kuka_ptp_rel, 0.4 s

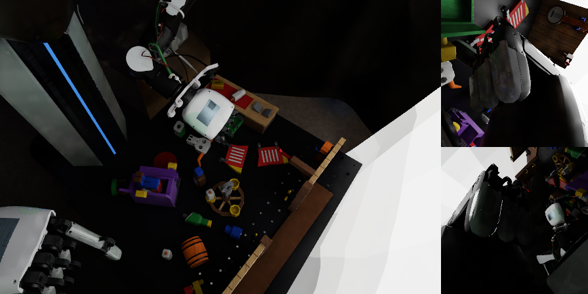R joints -7 -20 55 -79 29 6, 425 -278 214, 8 56 -82, -82 -43 -38, 95, tips 34 132 70, 35 10 80, 24 75 5, 40 72 -8, 55 71 -20. L joints 29 -85 46 86 86 -24, 379 89 26, -1 -1 -100, 100 3 -1, 15, tips 19 -92 79, 18 -50 80, 14 -73 18, 31 -74 7, 48 -74 -3. Camera 628 -214 665, -28 38 -88, 80 59 0

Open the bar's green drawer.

L: PTP_REL {A1 -0.22, A2 -0.15, A3 0.12, A4 -0.55, A5 0.10, A6 0.15}
L: GRIP(27.4)
L: SET_thumb({thumb_x -0.3, thumb_y -3.0, thumb_z 0.9})
L: SET_index({index_x 0.0, index_y 2.3, index_z 0.8})
